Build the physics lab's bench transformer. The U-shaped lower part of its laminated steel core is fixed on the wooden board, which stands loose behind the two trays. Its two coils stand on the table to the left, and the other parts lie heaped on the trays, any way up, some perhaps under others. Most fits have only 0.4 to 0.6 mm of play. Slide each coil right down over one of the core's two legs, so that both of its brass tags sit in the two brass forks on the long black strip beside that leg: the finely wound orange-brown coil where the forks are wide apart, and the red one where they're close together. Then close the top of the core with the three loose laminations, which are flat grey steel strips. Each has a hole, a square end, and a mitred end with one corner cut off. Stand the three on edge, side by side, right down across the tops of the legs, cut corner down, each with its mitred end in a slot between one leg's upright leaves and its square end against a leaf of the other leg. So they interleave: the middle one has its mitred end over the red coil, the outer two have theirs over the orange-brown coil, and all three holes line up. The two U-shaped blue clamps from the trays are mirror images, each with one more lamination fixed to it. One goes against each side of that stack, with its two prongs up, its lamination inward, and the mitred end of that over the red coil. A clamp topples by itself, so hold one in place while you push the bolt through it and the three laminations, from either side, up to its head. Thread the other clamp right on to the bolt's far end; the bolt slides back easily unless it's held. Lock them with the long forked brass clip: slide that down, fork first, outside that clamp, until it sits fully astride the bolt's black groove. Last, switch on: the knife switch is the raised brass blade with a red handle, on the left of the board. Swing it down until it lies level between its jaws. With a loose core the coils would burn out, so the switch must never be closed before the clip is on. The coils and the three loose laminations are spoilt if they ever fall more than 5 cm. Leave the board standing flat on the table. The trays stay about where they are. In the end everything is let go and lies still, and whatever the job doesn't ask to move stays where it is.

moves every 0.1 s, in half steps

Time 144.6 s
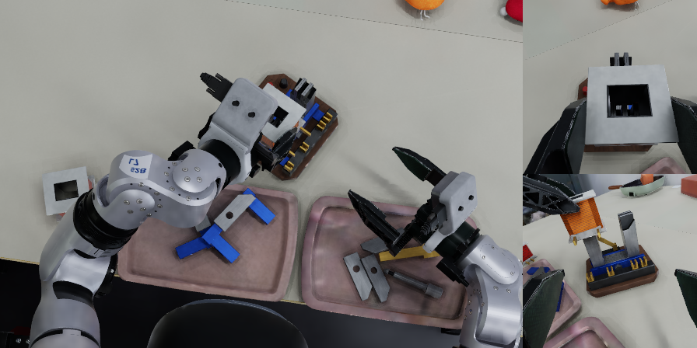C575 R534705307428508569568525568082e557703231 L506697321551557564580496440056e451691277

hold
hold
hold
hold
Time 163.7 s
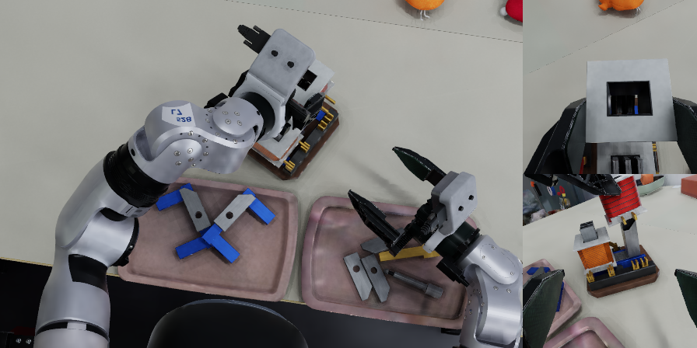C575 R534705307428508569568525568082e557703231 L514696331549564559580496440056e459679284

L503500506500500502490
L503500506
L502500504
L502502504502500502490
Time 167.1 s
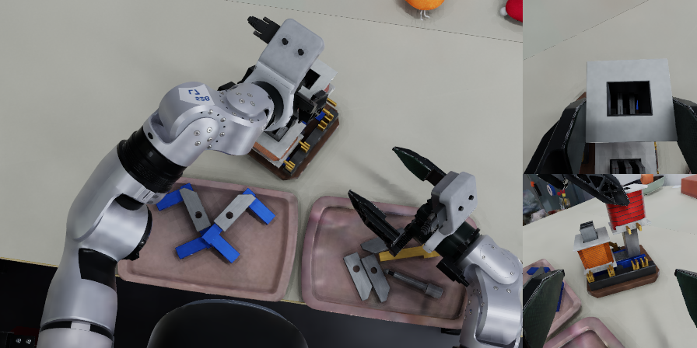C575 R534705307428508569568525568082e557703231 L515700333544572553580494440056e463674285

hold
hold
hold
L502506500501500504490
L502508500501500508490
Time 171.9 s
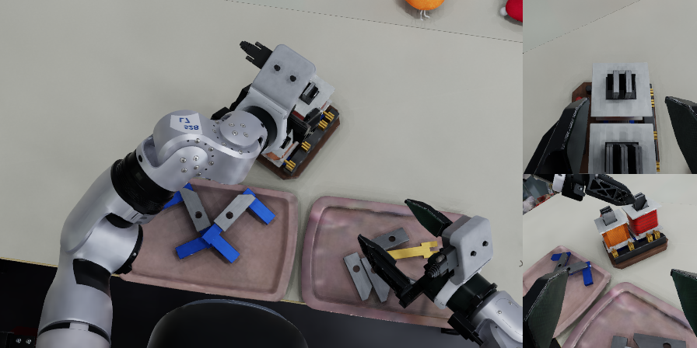C575 R536698290435526571575533557075e562698218 L513702329545569557581496442055e459682283

R505506479485502490500 L502474502498498488492
R504508481485502490500 L504474501498498486494
R504510483487502490494 L504476499498498486492
R504510485487502490494 L502478502500498488494
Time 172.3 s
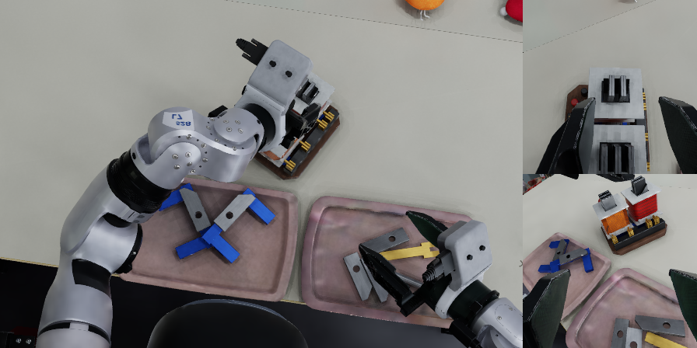C575 R536699288437535569578532554072e564696218 L514700328548567556581490442046e459682283

R506512487487504490500 L502480502500500488491
R506512487486504488500 L500482502500500486494
R506514487486502486500 L500482500498500486492
R506516487486502486500e520474497 L502482500498500486494
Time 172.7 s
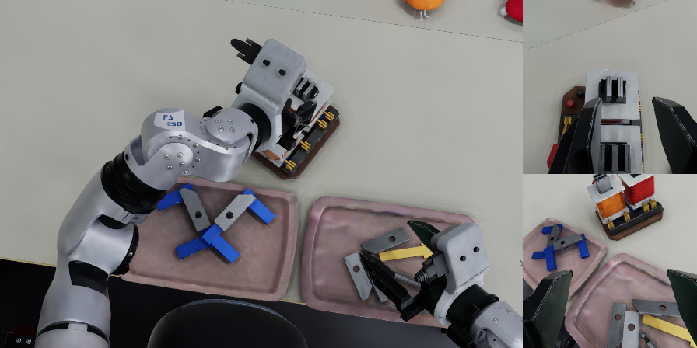C575 R537701285441546567581529551070e566694218 L514699328552565556580485443036e458683282

R507518489486502486500e520470495 L502484500500500486492
R505518491486502486500 L500486500500500486494
R503522494486504484495 L500486500500500486492
R507528491481504480495 L500484500500502486494
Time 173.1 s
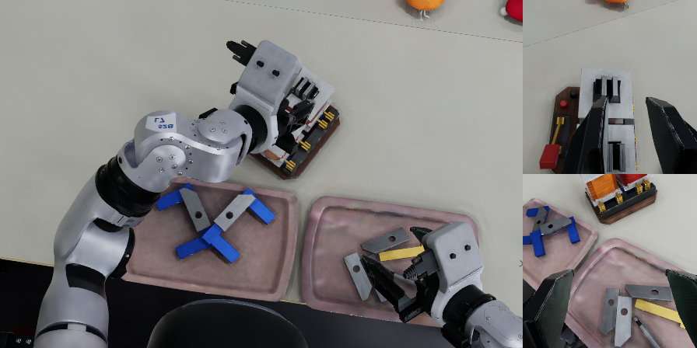C575 R538703284448556564585523548067e569690219 L514698327556563554579479442026e457684281

R509540491478504473500e523458507 L500486498500502486493
R513548490476506469500e527450509 L500488498500502486495
R514550496480508472500 L499490492498502484500
R510544499485510478500 L495492491496504482500
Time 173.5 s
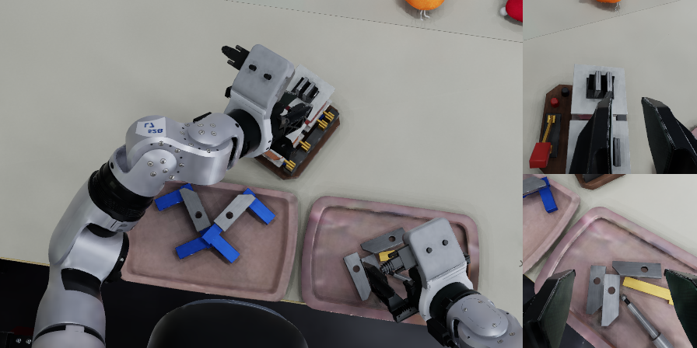C575 R539711283462572558589511545066e572683221 L514699325562560551576472441021e455686280

R512538500487508479500 L494492489496504482500
R510530499488506485500e509480511 L497490490498502486500
R512526498491506489500e507482507 L501486496501502490500
R510522501493508493500 L500484502501500494500
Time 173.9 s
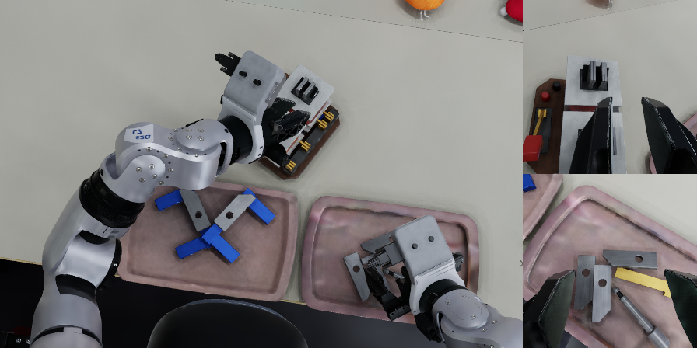C575 R541715283470578554590505543066e574681224 L513700323566558549573466441021e453688279

R510520503495508493500 L499488504
R510518503495506491500 L499488504
R512520502495506491500 L499488504
R512518500495506493500 L499490504
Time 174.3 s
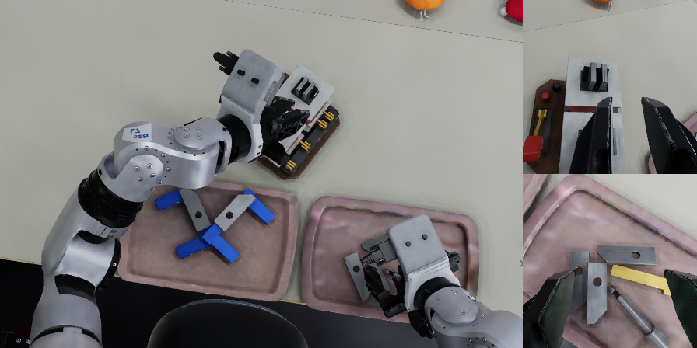C575 R541718283476581553591501541066e574681226 L513699324566557549573465441021e453688279

R510512501496506497500 L500492502
R508506503 L500494502
R506502503
R506502501
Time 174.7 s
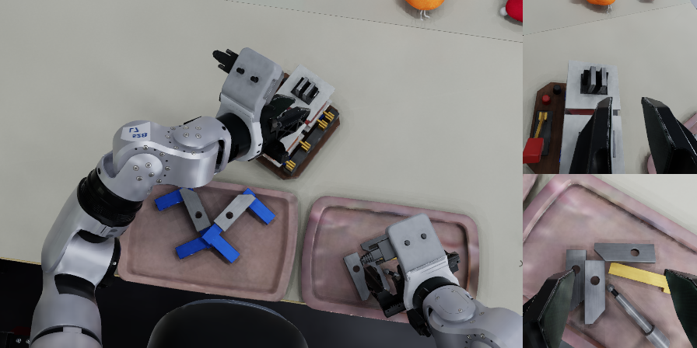C575 R542719283477582552592501540066e574681226 L513698324567556549573465441021e453688279

R506502501
R506500501
R506500501
hold
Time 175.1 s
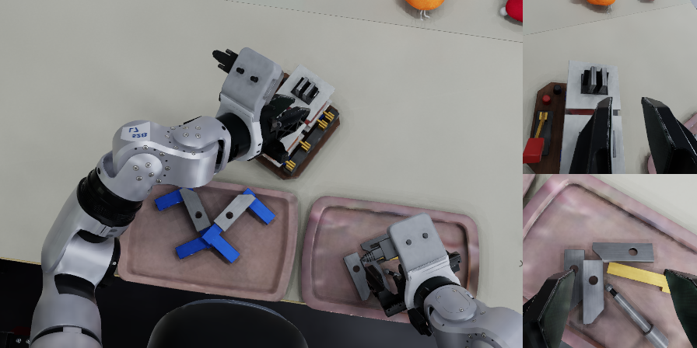C575 R542719283477582552592501539066e574681226 L513698324566556549573465441021e452688279

hold
hold
hold
hold
R499502504497492494500
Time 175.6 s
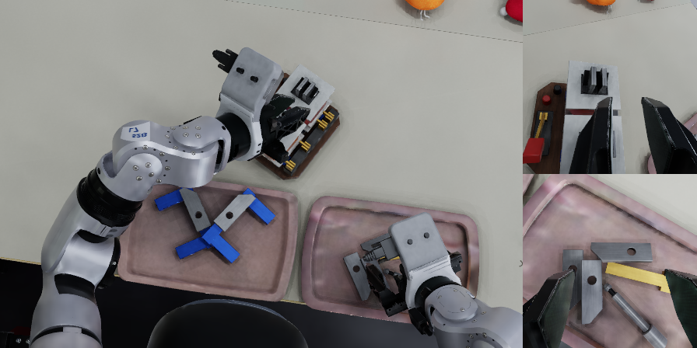C575 R542719284478582552592500539066e574680227 L513698324566556549573465441021e452688279

R497504510495482491500
R495510511488472485493
R499516508484468482493
R499520504481466480492
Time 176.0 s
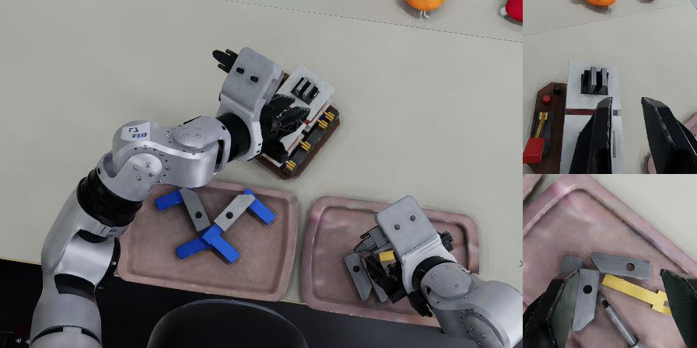C575 R541719287475586545584496554058e574678235 L513698324566556549573465441021e452688279

R502522502479466481495e500468546
R504520499481468480494e499464542
R504520499482470484500
R498520498482470488500
